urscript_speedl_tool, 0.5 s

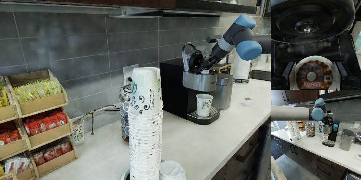R 368 209 943, -31 77 56, 87 0 49, 42. Camera 525, -1 32 95, 100 4 0

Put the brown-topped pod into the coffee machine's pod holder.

speedl(in_tool([0.000, 0.000, 0.000, 0.00, 0.00, 0.00]), a=5)
rq_move(10)
